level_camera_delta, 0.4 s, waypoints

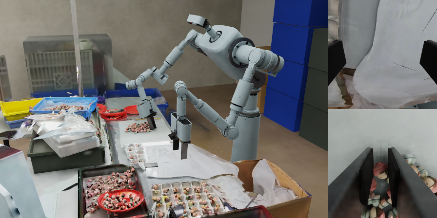R -71 836 1943, 30 94 -17, -50 0 -87, 16. L 76 723 1381, -1 100 1, -35 -1 94, 88. Camera 857, 0 34 94, 100 0 0

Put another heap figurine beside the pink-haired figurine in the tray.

R501489499500500500497 L500500500500500500499
